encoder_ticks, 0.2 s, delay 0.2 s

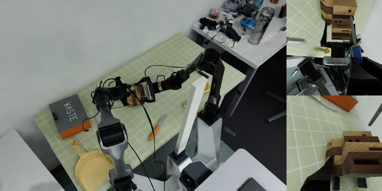R joints 27 98 -30 -25 -34 -30, 330 -72 93, 63 57 -52, 76 -31 57, 92. L joints -23 89 -62 -64 52 -42, 293 17 225, 14 -81 -56, 78 -26 57, 16. Camera -321 443 1147, 47 -39 -79, -64 -77 0
2352,3165,1702,1767,1656,1711,92,1787,3064,1340,1321,2638,1568,16

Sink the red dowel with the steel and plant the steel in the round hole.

2352,3165,1702,1767,1658,1711,93,1787,3094,1337,1286,2633,1607,0
